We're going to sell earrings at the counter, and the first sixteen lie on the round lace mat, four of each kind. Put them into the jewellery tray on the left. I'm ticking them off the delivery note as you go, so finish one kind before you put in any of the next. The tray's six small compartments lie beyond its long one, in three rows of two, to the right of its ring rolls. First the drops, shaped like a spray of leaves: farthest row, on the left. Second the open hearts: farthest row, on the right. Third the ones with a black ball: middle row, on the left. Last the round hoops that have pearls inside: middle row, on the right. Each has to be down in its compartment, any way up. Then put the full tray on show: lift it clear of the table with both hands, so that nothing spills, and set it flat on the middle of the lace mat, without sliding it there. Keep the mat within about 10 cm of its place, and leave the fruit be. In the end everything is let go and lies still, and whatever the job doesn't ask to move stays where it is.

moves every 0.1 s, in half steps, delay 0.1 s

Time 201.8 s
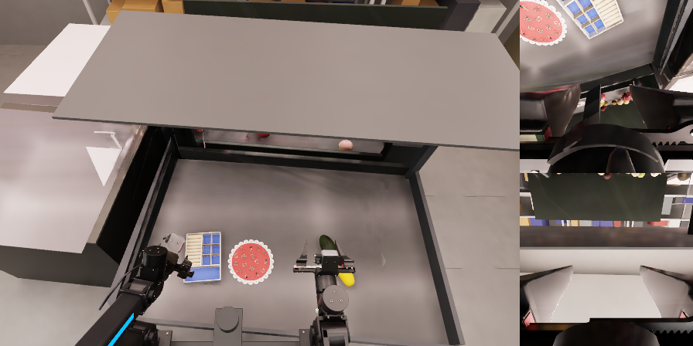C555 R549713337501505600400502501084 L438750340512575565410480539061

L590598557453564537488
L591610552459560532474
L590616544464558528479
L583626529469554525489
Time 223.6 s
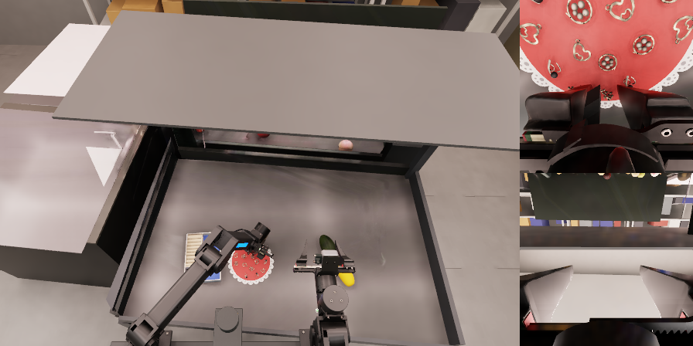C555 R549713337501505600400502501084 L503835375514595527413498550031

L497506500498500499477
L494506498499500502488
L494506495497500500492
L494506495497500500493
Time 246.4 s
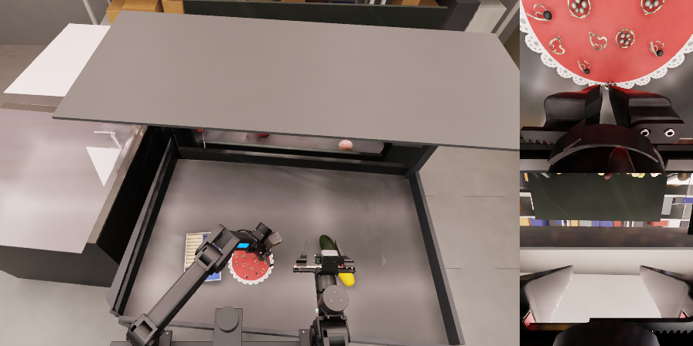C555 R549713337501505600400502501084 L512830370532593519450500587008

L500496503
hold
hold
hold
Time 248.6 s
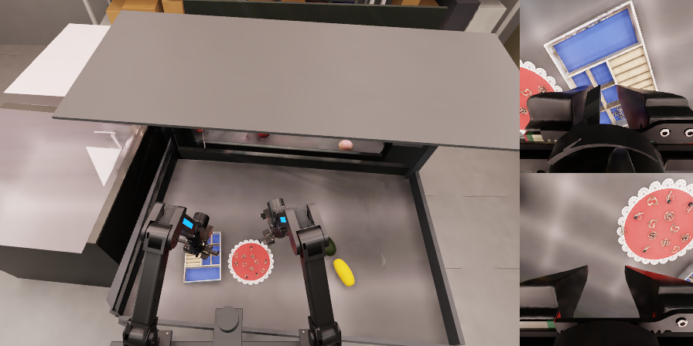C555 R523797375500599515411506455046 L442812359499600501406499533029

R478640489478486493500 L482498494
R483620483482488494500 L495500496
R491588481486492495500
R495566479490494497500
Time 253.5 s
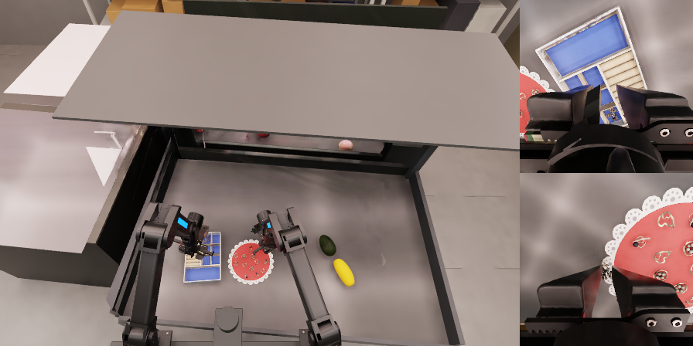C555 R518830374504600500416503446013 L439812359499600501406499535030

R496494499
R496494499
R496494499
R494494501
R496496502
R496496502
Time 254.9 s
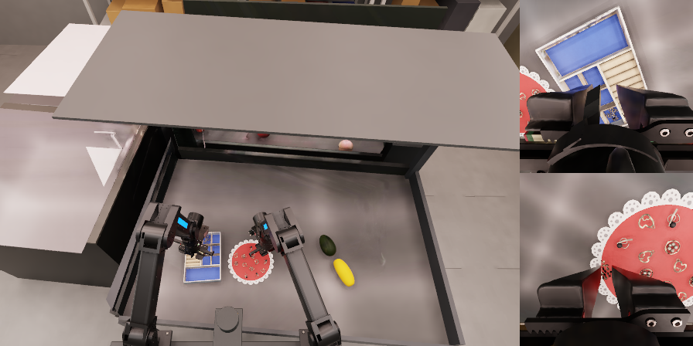C555 R512827369503600499412503452013 L439812359499600501406499535030

R385500427501596506500
R385500427499602504500
R409516445500574503500
R434534458502546501500
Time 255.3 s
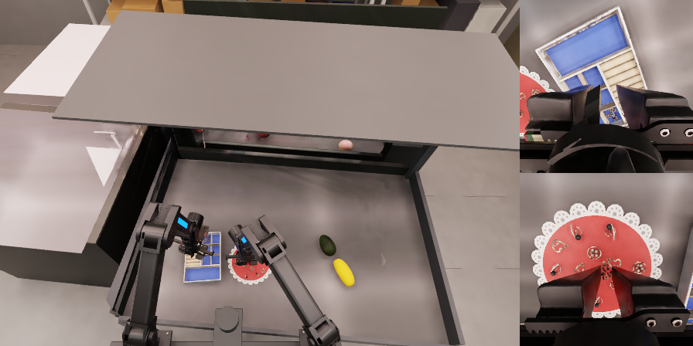C555 R490827355500600498400500502013 L439812359499600501406499535030

R475546477500522497500
R503548490498512496500
R508528499
R510514500
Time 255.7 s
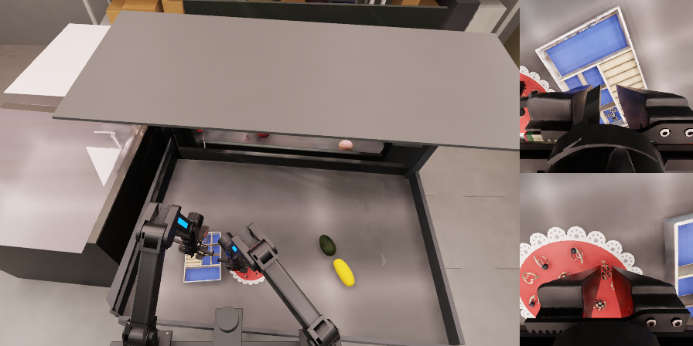C555 R484834352500600498401500516013 L439812359499600501406499535030

R507506500
R508506499
R510508497
R510508497
R507506498
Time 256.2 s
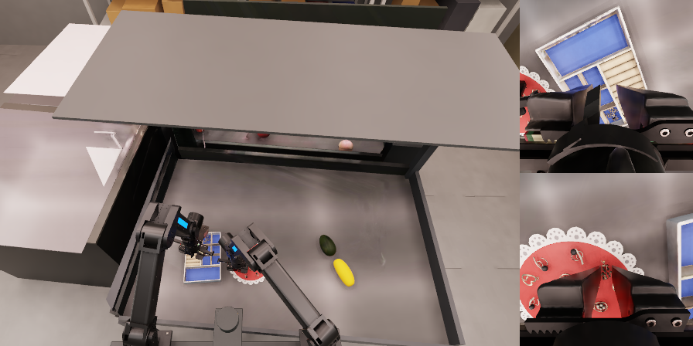C555 R484834352500600498401500517013 L439812359499600501406499535030

R504504501
R503502502
hold
hold
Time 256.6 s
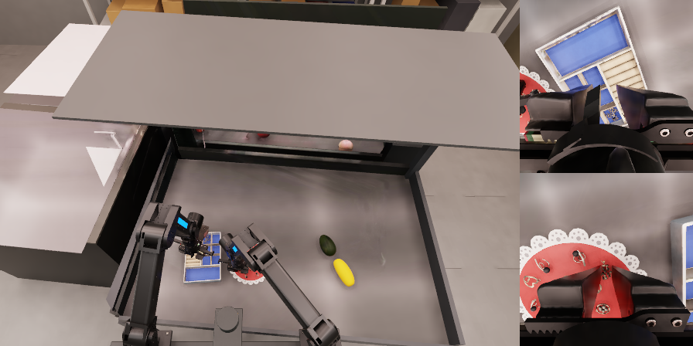C555 R485835351501600498402501517013 L439812359499600501406499535030

hold
hold
R500500500500498500514
R501500498500498500508
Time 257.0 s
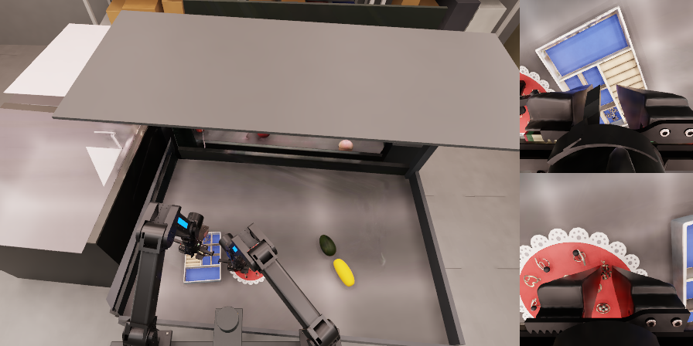C555 R485835352501600498402501517015 L439812359499600501406499535030

hold
hold
hold
hold
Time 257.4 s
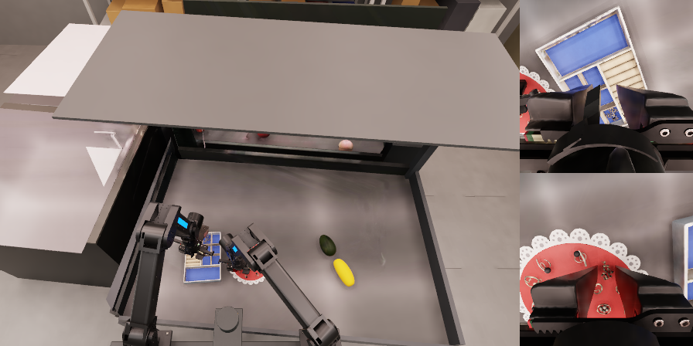C555 R485835351501600498402501517021 L439812359499600501406499535030

hold
R500472500
R500446500
R529416504502500501509
R561404505502500501509
R605416503502496501505
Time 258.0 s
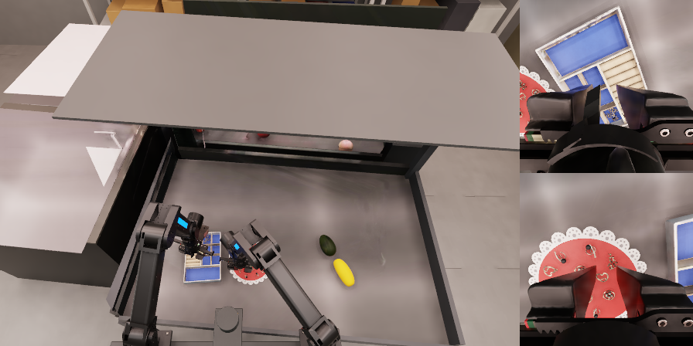C555 R489824350501600498402502517027 L439812359499600501406499535030

R626430501502492501500
R634438500502486501500 L521502495
R633438501503484502500 L540506493500498500500
R630438502503482502500 L578512485500496500500
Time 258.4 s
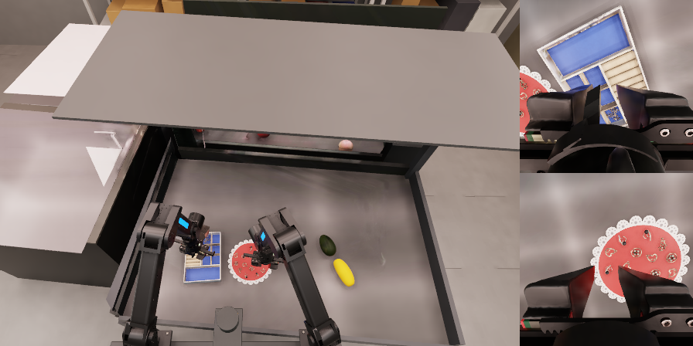C555 R515810349501600497401502515029 L441812359499600501406499535030

R632438500503480502500 L599516481500492500500
R630438499503480502500 L618520478500490500500
R628440498502480501500 L624520477500488500500
R605448496500484503500 L614534477500486500500
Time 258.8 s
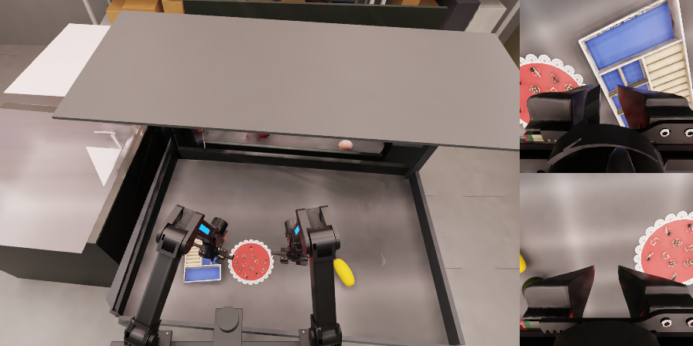C555 R541798349500600499400501508029 L462815356499600501406499533030

R586458494499486502500 L604546477499486502500
R555470493499488502500 L571554481497488500500
R535478496500492503500 L547554487499490502500
R513488500500494503500 L525544493499492502500
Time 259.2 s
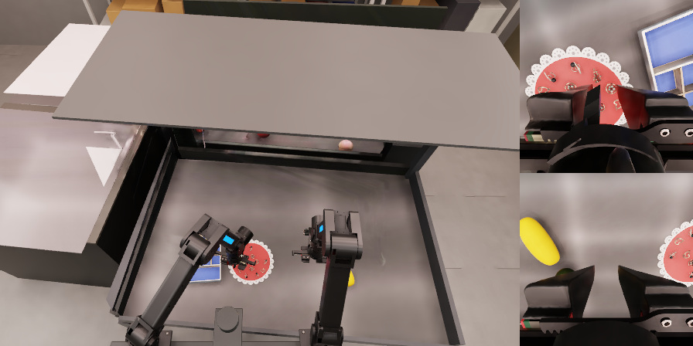C555 R557792348501600498400501502029 L481824352500600501404500529030

R502494501 L515534496
R495496504 L507516498
R495496504 L500508497
R495496504 L497504500
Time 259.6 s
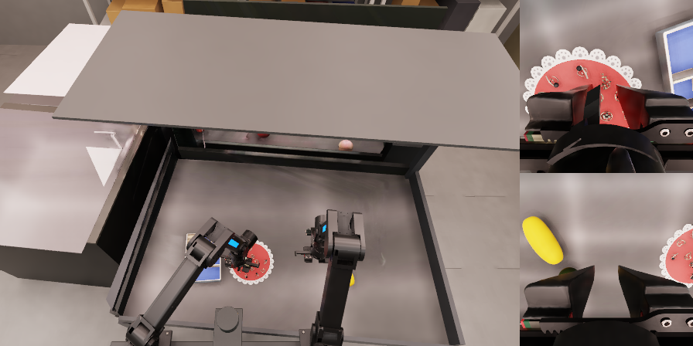C555 R559791348501600498400501501029 L484829351499600500404499526030

R493496502 L497504500
R495496504 L497504500
R495496504 L496504499
R496498502
hold
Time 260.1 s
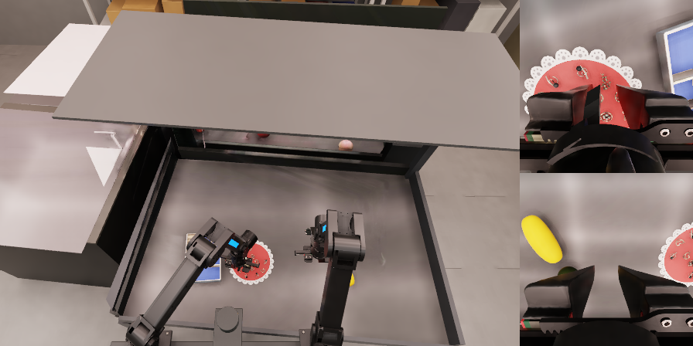C555 R559790348500600498400500501029 L484829351499600500403499526030

hold
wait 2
L506514502
L510528503
L507530500
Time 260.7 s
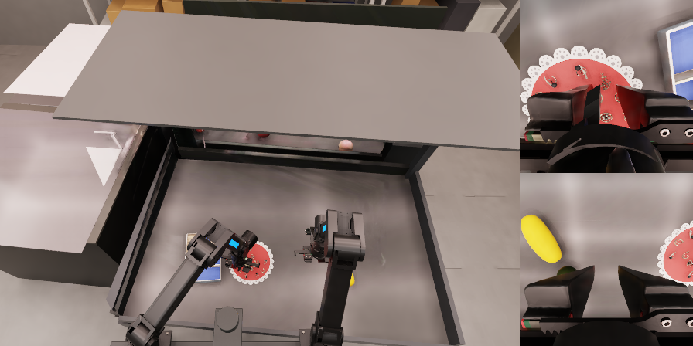C555 R558790348500600498400500500029 L484831352499600501403499526030

L504524498
L504518501
L503514502
L503508502500500500478
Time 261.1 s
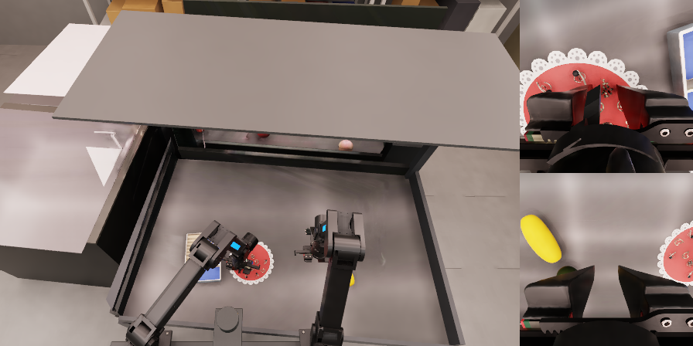C555 R558790348500600498400500500029 L484835351499600500403499525030

L503506502501500498479
L500506500502500501489
L500506497
L498506496
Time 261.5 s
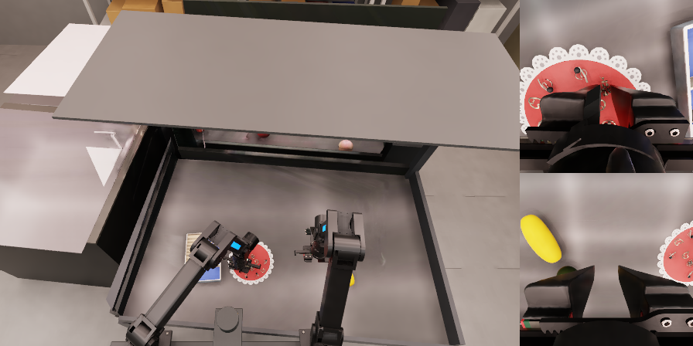C555 R558790348500600498400500500029 L485835352499600501403499525013

L498506496
L498494499500502500504
L498482499
L498466496
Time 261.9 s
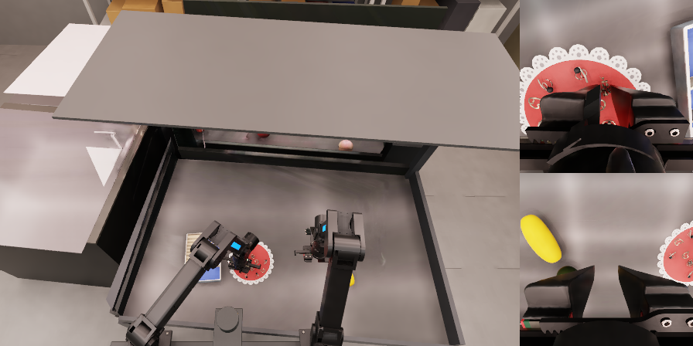C555 R558790348500600498400500500029 L485835352499600501403499525013

L500450500
L507458510
L508478509
L503490502
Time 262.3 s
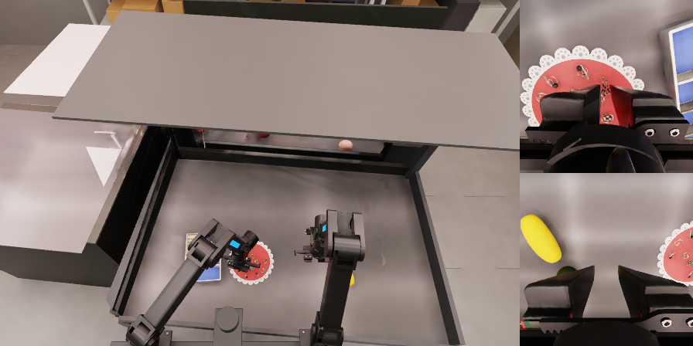C555 R558790348500600498400500500029 L485830351499600501403498525013

L503490502
L503490502
L503490502
L503492502
L503494502
hold
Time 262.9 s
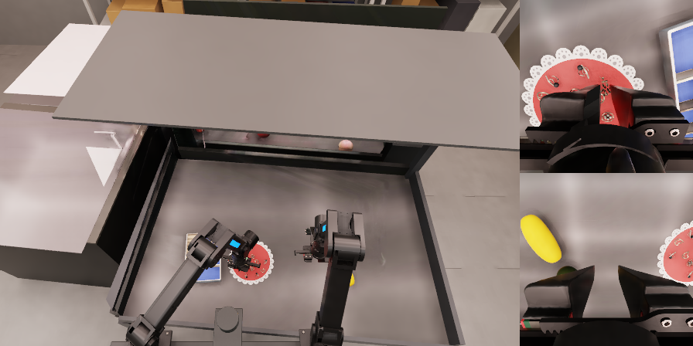C555 R558790348500600498400500500029 L485830351499600501403498526013

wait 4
L490480510
L477460521
L444464553
L414482573
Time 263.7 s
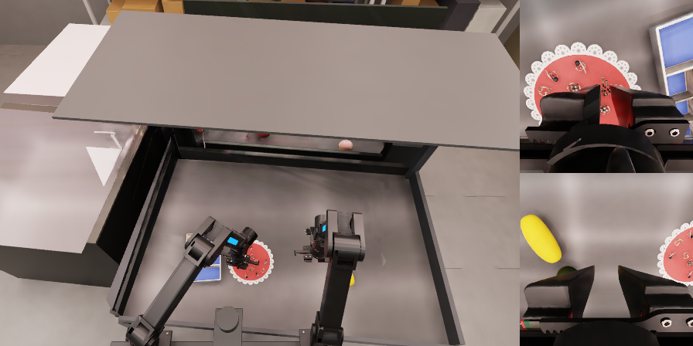C555 R558790348500600498400500500029 L482825354499600501404499527013

L390496585
L388500591
L391506586
L393508578
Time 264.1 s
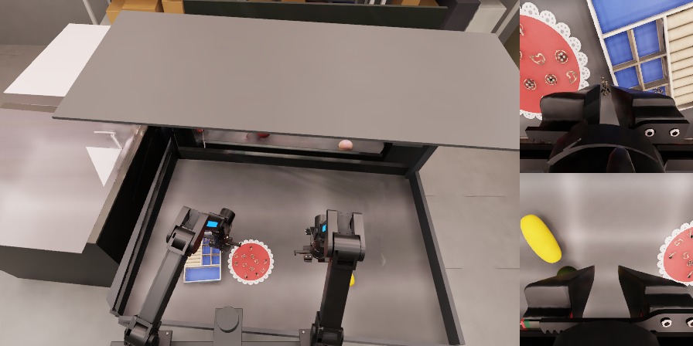C555 R558790348500600498400500500029 L462822373499600503403499524013

L416522557
L439536539
L474546511496504499500
L494544495
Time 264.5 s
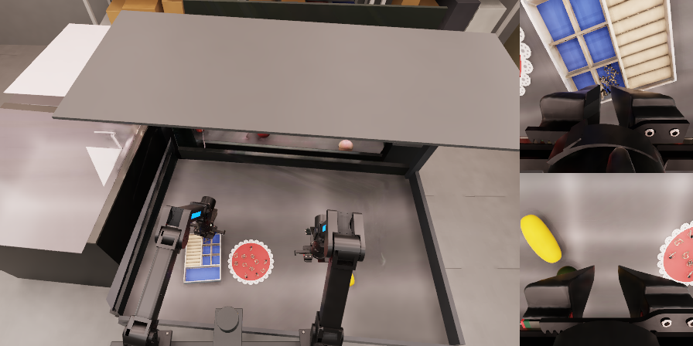C555 R558790348500600498400500500029 L446826385498600502403498525013

L502528494
L502514497
L502506501
L503508500
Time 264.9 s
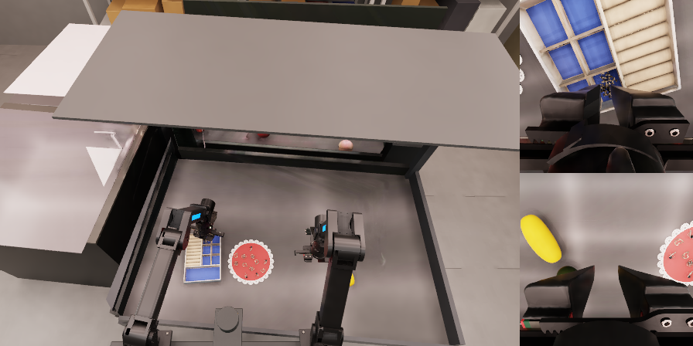C555 R558790348500600498400500500029 L446829384498600501404498526013

L501508498
L501506496
L501504498
hold
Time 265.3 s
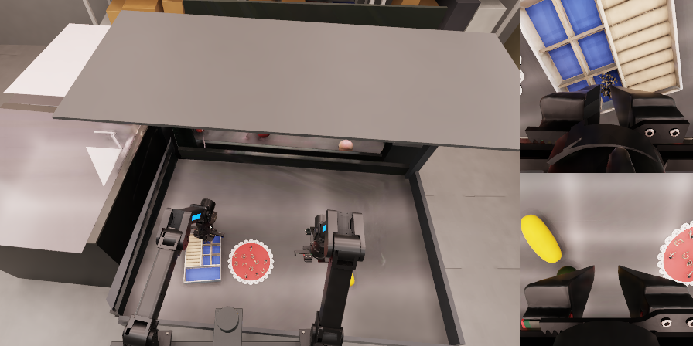C555 R558790348500600498400500500029 L446830384498600501404498526013

hold
hold
hold
hold
L500498500500500500514
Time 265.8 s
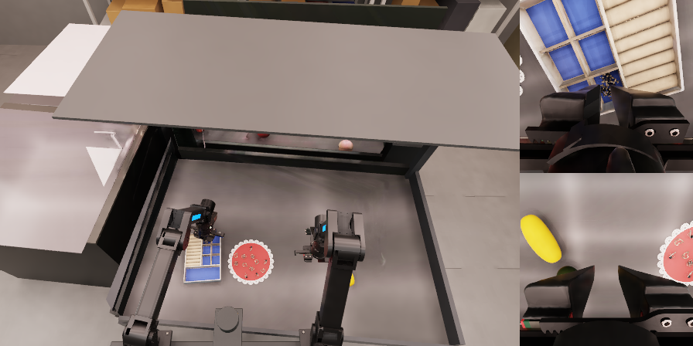C555 R558790348500600498400500500029 L446830384499600500404499526013

L500498500500500500506
L507474498
L512452494
L558454478501498498510
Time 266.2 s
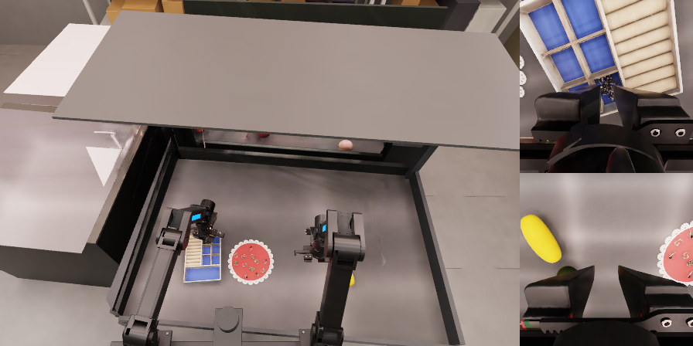C555 R558790348500600498400500500029 L446829383499600499404499526019

L600472462503498500511
L628490441500500500506
L630494439
L601502458
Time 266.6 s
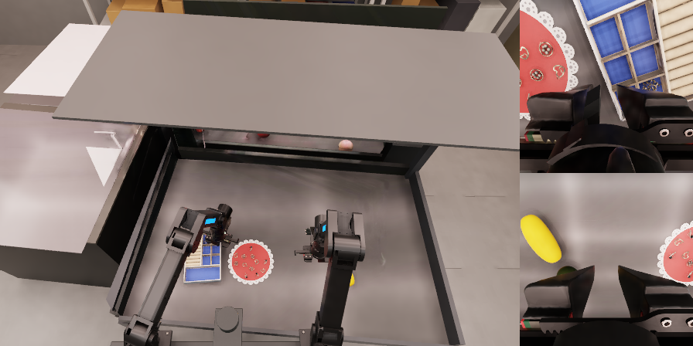C555 R558790348500600498400500500029 L465825374498600499404499528029

L576514471503494500500
L542524484502494501500
L522530487
L506516495
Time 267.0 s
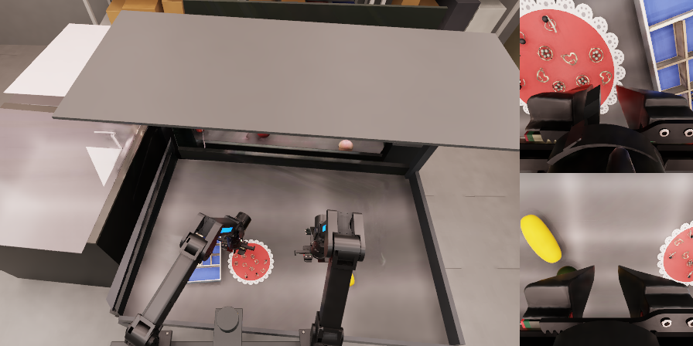C555 R558790348500600498400500500029 L479828368500600500404500527029

hold
L499498504
L498498503
hold
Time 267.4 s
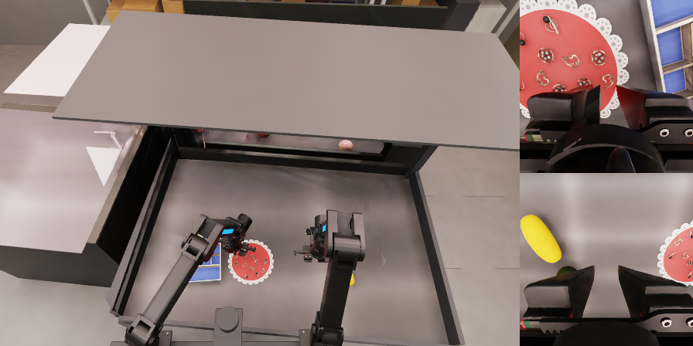C555 R558790348500600498400500500029 L480829368499600500404499526029

hold
hold
hold
hold
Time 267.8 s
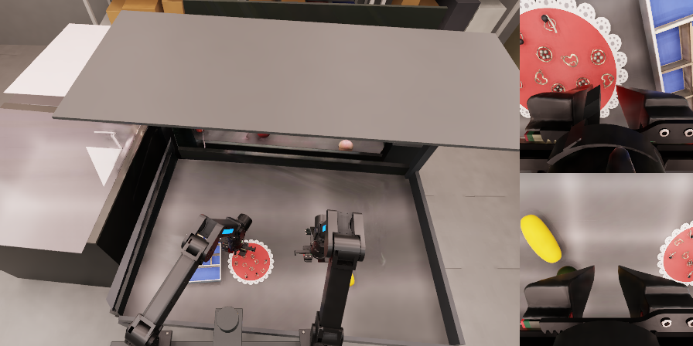C555 R558790348500600498400500500029 L480829368499600500403499526029

L500514500
L497528500
L498532499
L498528499
L500520503
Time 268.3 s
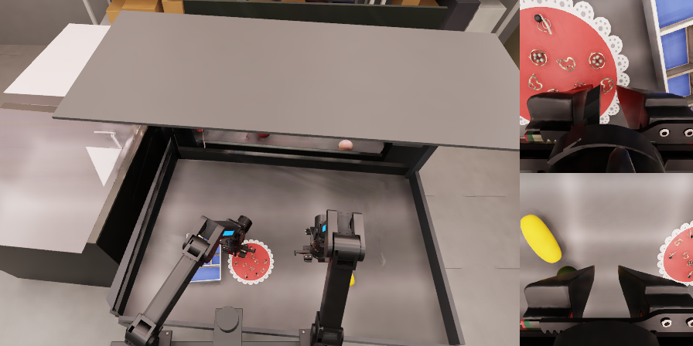C555 R558790348500600498400500500029 L479833368498600500403498526029

L500518503
L499512502501500498481
L499506502501500498481
L498506499500500500490
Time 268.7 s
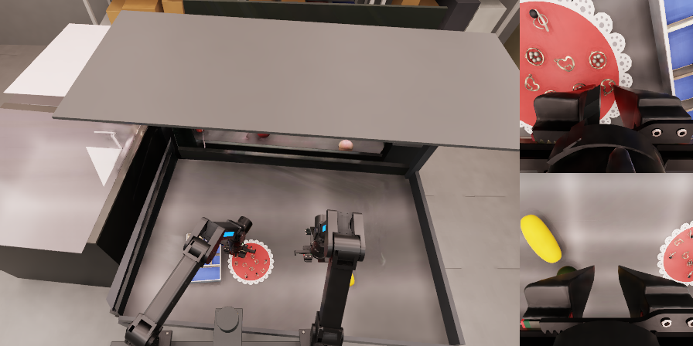C555 R558790348500600498400500500029 L480835368499600501403499526017

L498506496
L498506496
L495506496
L498494496
L498482496
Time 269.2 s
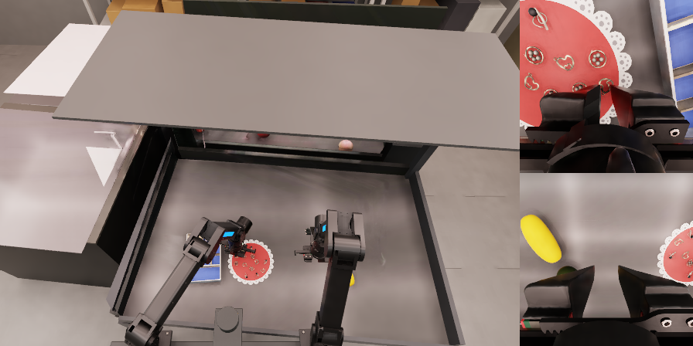C555 R558790348500600498400500500029 L480835369499600501403499526013

L498466496
L500450503
L506458512
L506478509
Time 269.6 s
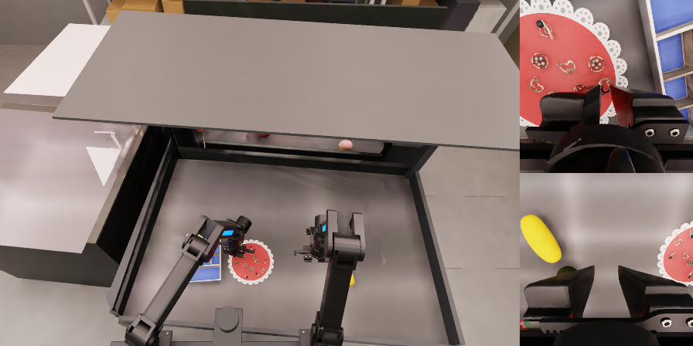C555 R558790348500600498400500500029 L479831367499600500403499526013

L502492501
L502492504
L504490505
L504490505
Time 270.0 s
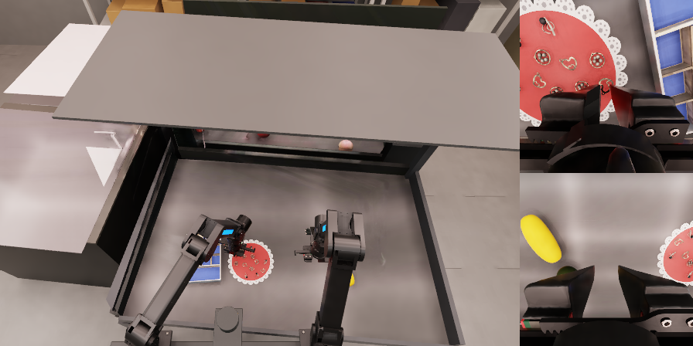C555 R558790348500600498400500500029 L479830367499600500403499526013

L504492505
L504492505
L502496504
hold
hold
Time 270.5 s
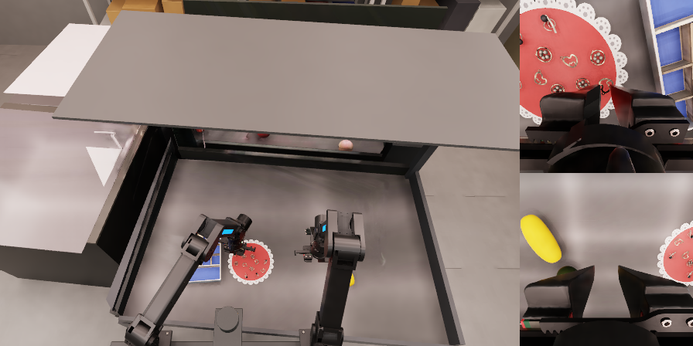C555 R558790348500600498400500500029 L479829368499600501403499526013

hold
L490482510
L480464517
L449466542502500497500
L424480559504502495500
L406496567502502497500
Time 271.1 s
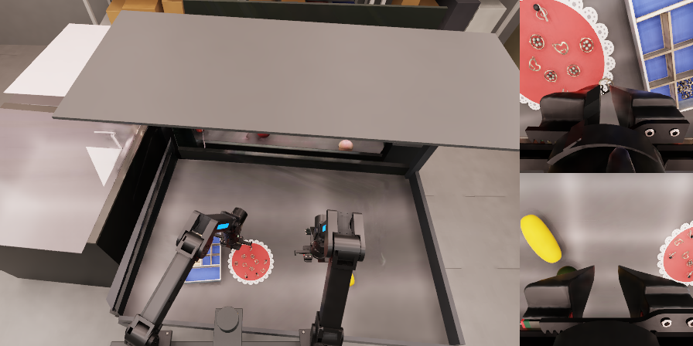C555 R558790348500600498400500500029 L474824374500600502403500525013

L405500574505502496500
L433526550
L457552521496506499500
L487556498493506500500
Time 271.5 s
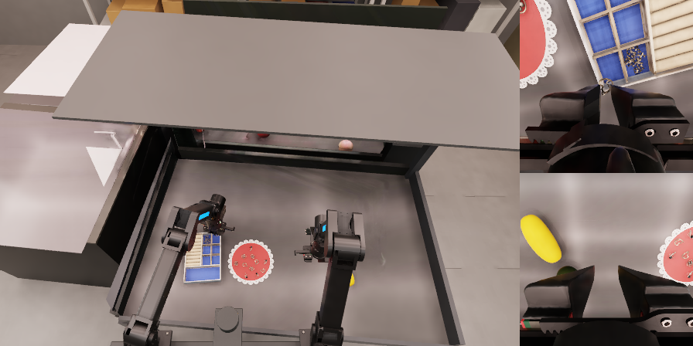C555 R558790348500600498400500500029 L457824389502600507403500523013

L498546489494504498500
L503526492
L504514495
L504510495
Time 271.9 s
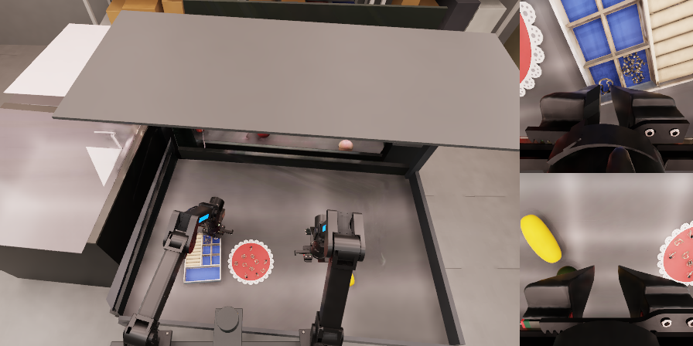C555 R558790348500600498400500500029 L456830388502600504403501525013

L503510492
L502512491
L502512491
L500510493
L501504496
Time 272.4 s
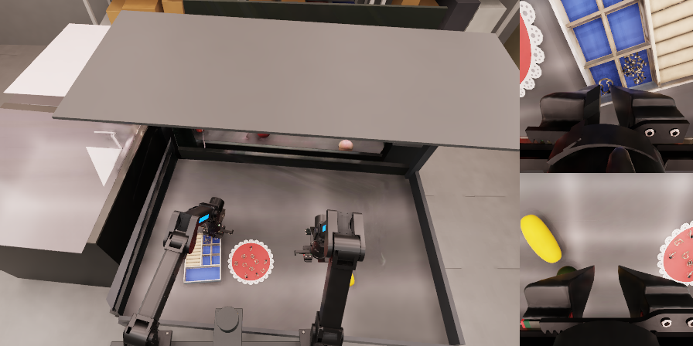C555 R558790348500600498400500500029 L456831388502600504403501525013

hold
hold
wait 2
L500500500500502500506
L500498500500502500506
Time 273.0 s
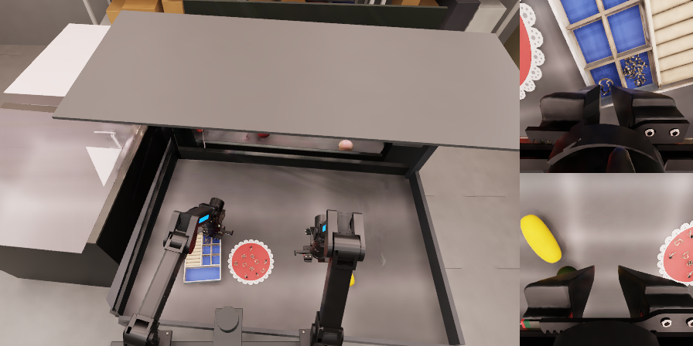C555 R558790348500600498400500500029 L456831388502600504403501525014

L502474497
L505450496
L543448475504518501513
L580462449506536499513
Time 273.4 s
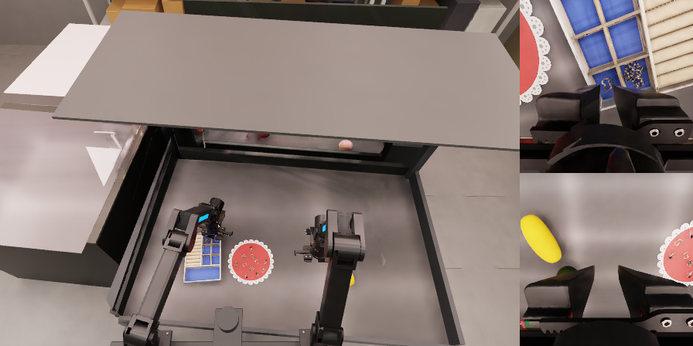C555 R558790348500600498400500500029 L456827385502600502404501527021

L601484428504568501507
L599492426503588502500
L589490437504594501500
L587490440506596499500
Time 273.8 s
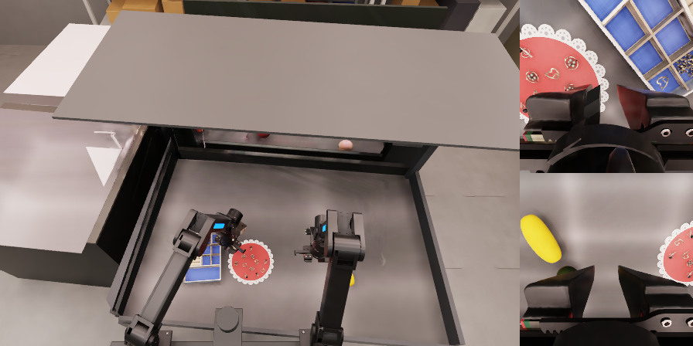C555 R558790348500600498400500500029 L474825370503600501425501566031

L574502447506578499500
L565514456506560499500
L538522476503532500500
L518528486502512501500
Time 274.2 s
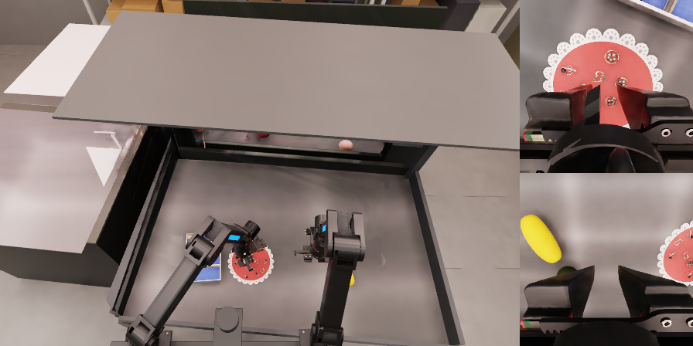C555 R558790348500600498400500500029 L488826360505600502463500593031

L502518497
L502504504
L505498506
L502498504
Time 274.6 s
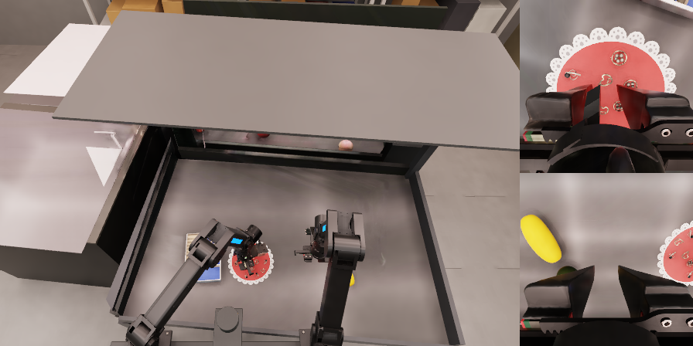C555 R558790348500600498400500500029 L489829358504600501466500594031

L502498504
hold
hold
hold
